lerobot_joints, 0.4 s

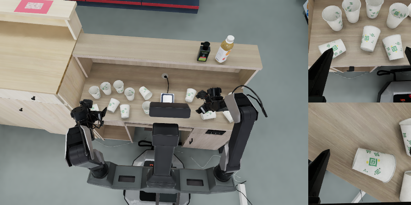R joints 10 105 -44 -13 1 -33, 373 -272 128, 44 13 -89, 58 -79 17, 106. L joints 23 68 -8 -41 -25 10, 280 369 254, 84 -7 -54, -7 -100 2, 96. Camera -142 45 1158, 46 0 -89, 2 -100 1
{"right_j1.pos": 10.2, "right_j2.pos": 105.3, "right_j3.pos": -44.2, "right_j4.pos": -12.7, "right_j5.pos": 1.0, "right_j6.pos": -32.5, "right_grip.pos": 100, "left_j1.pos": 23.2, "left_j2.pos": 67.7, "left_j3.pos": -7.7, "left_j4.pos": -41.1, "left_j5.pos": -25.2, "left_j6.pos": 9.7, "left_grip.pos": 91}

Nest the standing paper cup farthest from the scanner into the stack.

{"right_j1.pos": 10.2, "right_j2.pos": 105.3, "right_j3.pos": -44.2, "right_j4.pos": -12.7, "right_j5.pos": 1.0, "right_j6.pos": -32.5, "right_grip.pos": 100, "left_j1.pos": 27.5, "left_j2.pos": 83.1, "left_j3.pos": -14.3, "left_j4.pos": -45.9, "left_j5.pos": -28.6, "left_j6.pos": 13.0, "left_grip.pos": 85}
